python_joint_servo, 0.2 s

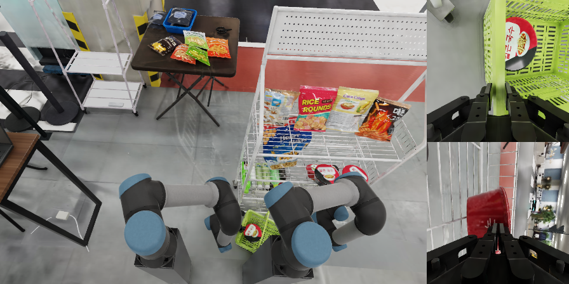R joints -247 23 66 -218 -27 223, 540 -624 478, 93 7 -35, 35 3 93, 2. L joints -244 40 53 -198 -106 -43, 256 -134 188, -15 -35 -93, -36 -85 38, 17. Camera -165 48 1849, 56 2 -83, 6 -100 2
right.servo_j([-4.317, 0.394, 1.148, -3.801, -0.480, 3.884])
right.gripper.move(0.002)
left.servo_j([-4.264, 0.706, 0.925, -3.462, -1.854, -0.759])
left.gripper.move(0.017)

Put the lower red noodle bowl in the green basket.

right.servo_j([-4.321, 0.414, 1.124, -3.801, -0.468, 3.892])
right.gripper.move(0.017)
left.gripper.move(0.000)
